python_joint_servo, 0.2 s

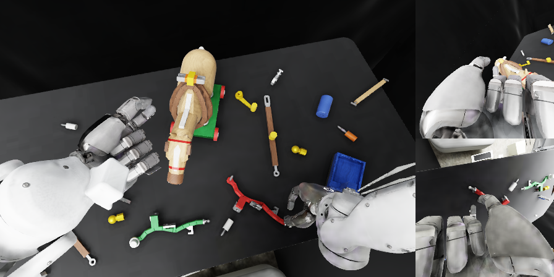R joints 115 -35 -68 124 -27 -44 -39, 271 -169 42, -24 32 -91, -68 62 40, 22, tips -39 -85 193, -36 -114 193, -18 -80 94, 2 -81 88, 23 -81 82. L joints 137 -54 -49 121 80 -25 4, 472 87 343, 60 -80 3, 3 -2 -100, 19, tips -38 85 193, -37 111 193, -17 77 97, 3 78 91, 24 78 85. Camera 265 36 727, 33 -7 -94, -21 -98 0
right.servo_j([1.999, -0.609, -1.182, 2.158, -0.471, -0.772, -0.688])
right.gripper.move(0.022)
right.move_thumb(-0.039, -0.085, 0.193)
right.move_index(-0.036, -0.114, 0.193)
right.move_middle(-0.018, -0.080, 0.094)
right.move_ring(0.002, -0.081, 0.088)
right.move_little(0.023, -0.081, 0.082)
left.servo_j([2.393, -0.942, -0.861, 2.112, 1.390, -0.440, 0.061])
left.gripper.move(0.019)
left.move_thumb(-0.038, 0.085, 0.193)
left.move_index(-0.037, 0.111, 0.193)
left.move_middle(-0.017, 0.077, 0.097)
left.move_ring(0.003, 0.078, 0.091)
left.move_little(0.024, 0.078, 0.085)

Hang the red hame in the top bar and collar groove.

right.servo_j([1.941, -0.574, -1.167, 2.143, -0.471, -0.817, -0.689])
right.gripper.move(0.021)
left.gripper.move(0.021)
left.move_thumb(-0.038, 0.086, 0.192)
left.move_index(-0.037, 0.110, 0.192)
